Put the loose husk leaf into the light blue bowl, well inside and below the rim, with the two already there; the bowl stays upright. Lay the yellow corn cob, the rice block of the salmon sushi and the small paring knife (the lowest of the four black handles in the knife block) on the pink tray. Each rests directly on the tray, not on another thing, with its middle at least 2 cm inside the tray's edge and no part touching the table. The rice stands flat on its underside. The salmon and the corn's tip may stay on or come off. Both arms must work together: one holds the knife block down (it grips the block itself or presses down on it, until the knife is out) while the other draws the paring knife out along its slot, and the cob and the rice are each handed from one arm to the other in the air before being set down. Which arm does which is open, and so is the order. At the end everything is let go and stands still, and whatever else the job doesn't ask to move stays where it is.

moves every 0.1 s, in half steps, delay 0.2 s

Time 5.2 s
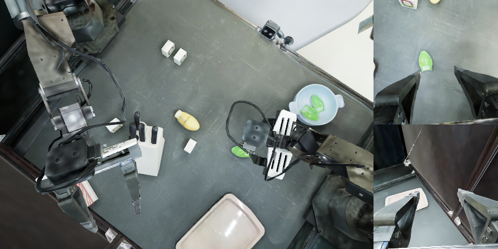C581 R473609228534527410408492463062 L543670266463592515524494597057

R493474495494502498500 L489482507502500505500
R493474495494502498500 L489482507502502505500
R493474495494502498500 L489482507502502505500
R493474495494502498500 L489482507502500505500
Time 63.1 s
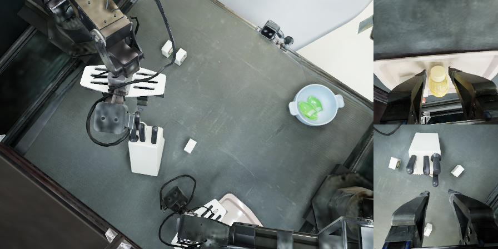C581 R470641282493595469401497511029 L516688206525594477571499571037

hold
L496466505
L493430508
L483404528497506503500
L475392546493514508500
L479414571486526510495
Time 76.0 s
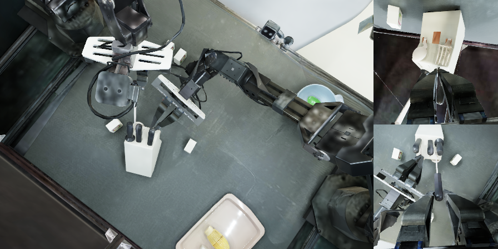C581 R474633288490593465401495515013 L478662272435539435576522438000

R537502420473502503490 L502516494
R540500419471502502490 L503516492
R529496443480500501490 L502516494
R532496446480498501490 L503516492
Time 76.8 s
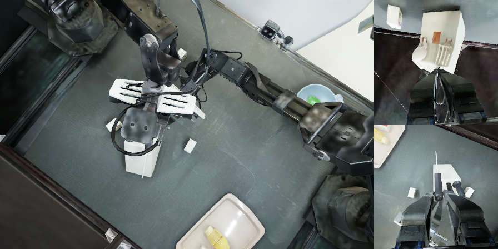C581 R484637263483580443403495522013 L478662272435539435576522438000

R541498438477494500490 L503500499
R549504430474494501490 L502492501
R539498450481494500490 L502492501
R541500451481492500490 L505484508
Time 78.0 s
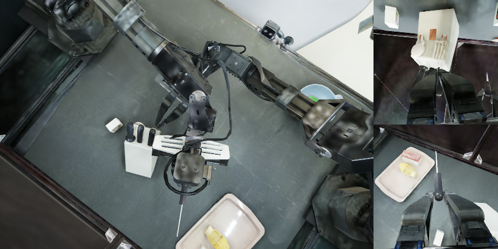C581 R502649237490560420401499512013 L482659275439540432578518440000

R555510460484484496490 L541458545505502504500
R564520457482482498490 L551456553505504504500
R548508468486486497490 L541460547506504506500
R546510474488486498490 L548466545507502505500
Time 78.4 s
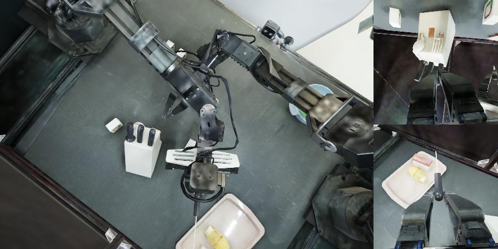C581 R511656230497553415400500504013 L489656282438541432578518440000

R553516472488484498490 L560474545505502504500
R560526469486480497490 L573474550
R547512477490486498490 L558474545503504503500
R545514480492484499490 L562474541
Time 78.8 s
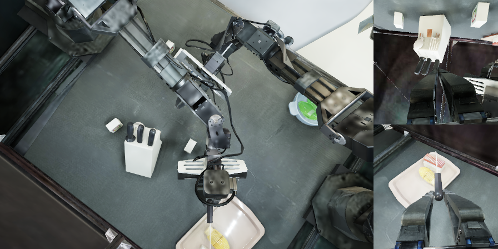C581 R518664225505549413400500495013 L498655288438540433578519440000

R550520480491482497490 L566476536
R556534480491480497490 L577476541
R540514485492486497490 L560476534
R533508486492488497490 L561478533
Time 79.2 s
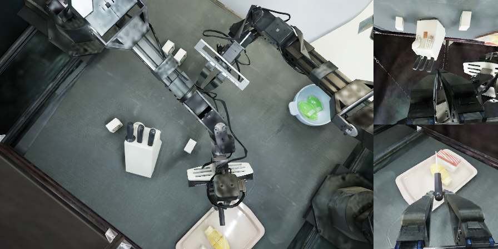C581 R525672223512547413401500486013 L507655293438540432578519440000

R527508489492490497490 L561476526
R527510491494490498490 L561476524
R523502489494492498490 L556476527
R518488492495496496490 L537478520
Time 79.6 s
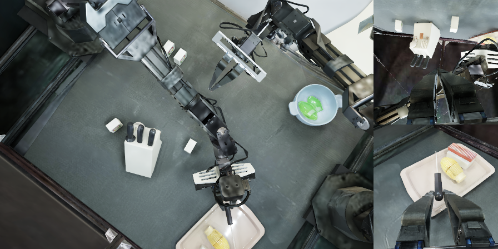C581 R529679222518547413402499479013 L516654297438540432578519440000

R512488491495498496490 L526490511
R508488490495500496490 L519498507
R507494492 L518500509
R507488492495500496490 L517502511
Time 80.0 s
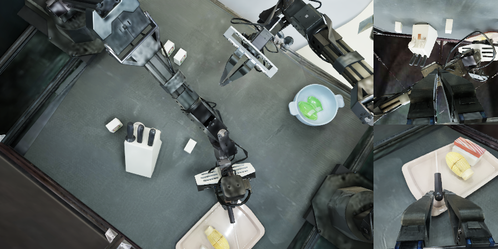C581 R530684222520547414403499478013 L521655299438540433578519440000

R506482494495500496490 L516500510
R506482494495500496490 L512498509
R506484494 L510494508
R505488491 L508494507
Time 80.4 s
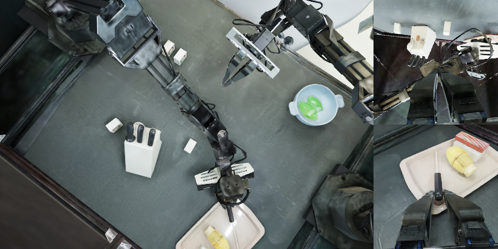C581 R530686222520546414403500477013 L522656299438540433578520440000

R506484494 L507494509
R506480494 L507494509
R508480496 L507494509
R506478496 L507494509
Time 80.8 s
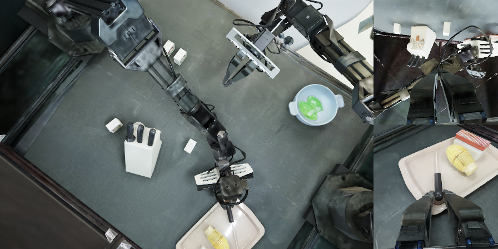C581 R530687221520546413403500477013 L522656299438540433578520440000

R508480496 L507494509
R508480496 L506494506
R508478496 L503494503
R505480498 L501494503
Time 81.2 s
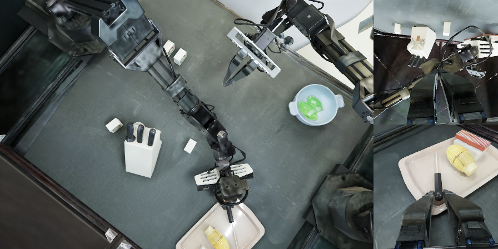C581 R530687221520546413403500478013 L523656300437540433577520439000

R508476496 L500494500
R508476496 L500494500
R505478498 L500494500
R505478498 L500494500
R505478498 L500494500
R505480498 L500494500
R508476496 L500494500
R508476496 L500494500
R505478498 L500494500
R505478498 L500494500
R505478498 L500494500
R508476496 L500496500
R508476496 L500496500
R505478498 L500496500
R505478498 L500496500
R505478498
R508476496
R505478498
R505480498
R505480498
R505480498496500499516
R505480498496500499515
R507480498496500499512
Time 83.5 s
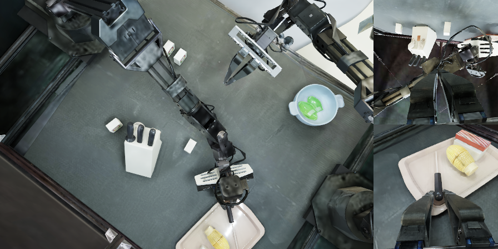C581 R530687221520546413403500478015 L523655300437540434577520439000

R508482501
R508482501
R507482498
R508482501
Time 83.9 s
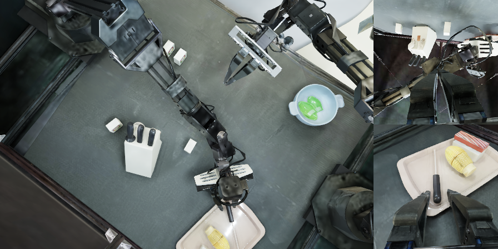C581 R530687221519545413402499478026 L523655300437540434577520439000

R506458513
R504436523
R501412532
R503396537
R506396532
R507396522
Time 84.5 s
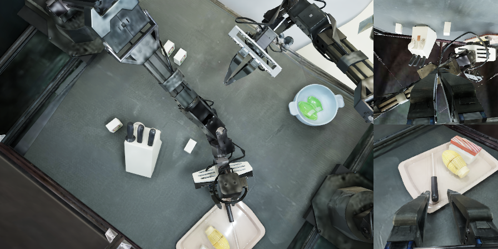C581 R529677225519546413402499479026 L523655300437540434577520439000

R506412513
R505422508
R508444507
R509456505
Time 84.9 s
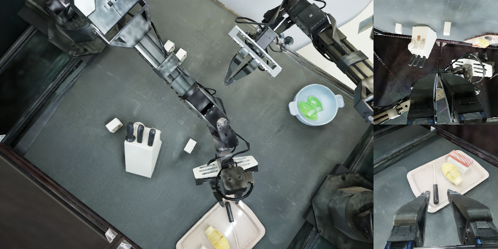C581 R528668226518546413402499479026 L523655300437540434577520439000

R511466506
R511462504497498497500
R511462504497498497500
R511462504496498494500
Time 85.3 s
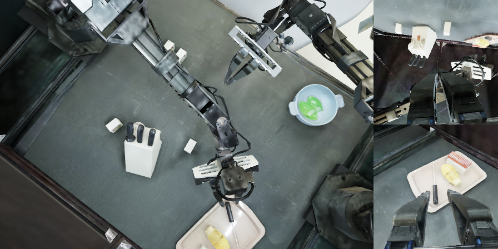C581 R528668227518547414402498479026 L523655300437540434577520439000

R511460504494498494500
R511462504496498494500
R511462504495498496500
R511464504495498496500
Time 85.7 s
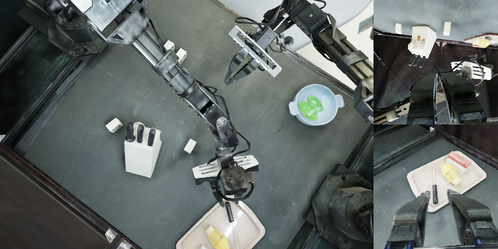C581 R528667227518546413402499479026 L523655300437540434577520439000

R511466504
R511464504495498496500
R511466504
R511464504495498496500
R511466504
R511466504495498496500
R511466504
R511466504
R511464504498498495500
R511466504
R511472506
R509474503
R511474504
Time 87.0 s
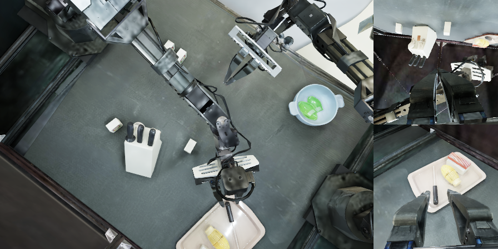C581 R528666227518546413402500479026 L523655300437540434577520439000

R509474503
R509474503
R508480503
R506484502
R506484502
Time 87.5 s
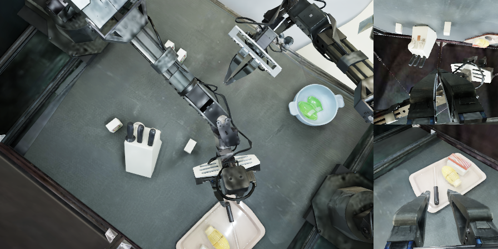C581 R529665227519546413402500479026 L523655300437540434577520439000

R504484499
R506484502
R504488499
R504490499
R504490499
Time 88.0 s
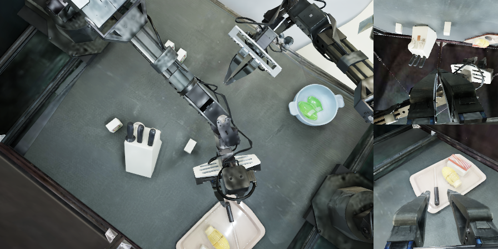C581 R529664227519546413402500479026 L523655300437540434577520439005

R504490499 L500500500499500502540
R504490499 L503500499498500499540
R504490501 L502500501500500500539
R502494501 L500500500500500500519
R504498501 L500502500500500500507
hold
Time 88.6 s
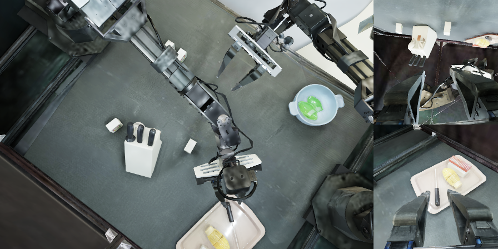C581 R529663227520545413402501478026 L523655300437540434577521439048

hold
hold
hold
hold
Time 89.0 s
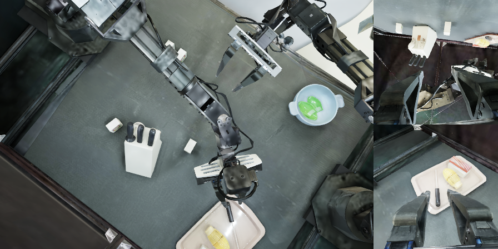C581 R529663227520545413402501478026 L523655300437540434577521439049

hold
hold
hold
hold
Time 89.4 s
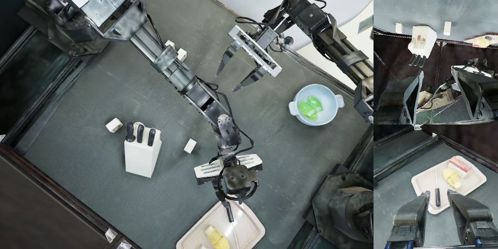C581 R529663227520545413402501478026 L523655300437540434577521439049

hold
hold
hold
hold
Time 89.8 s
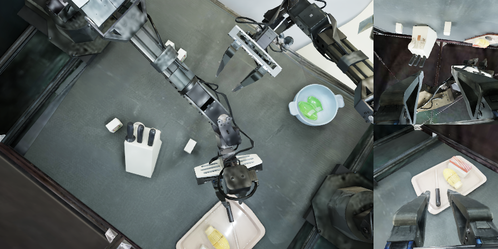C581 R529663227520545413402501478026 L523655300437540434577521439049

hold
hold
hold
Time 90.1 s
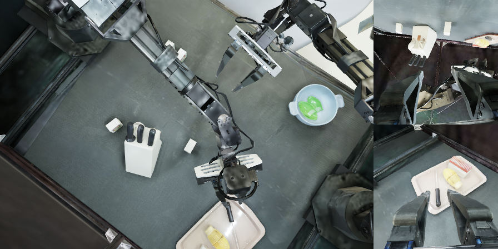C581 R529663227520545413402501478026 L523655300437540434577521439049

hold
hold
hold
hold
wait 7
done
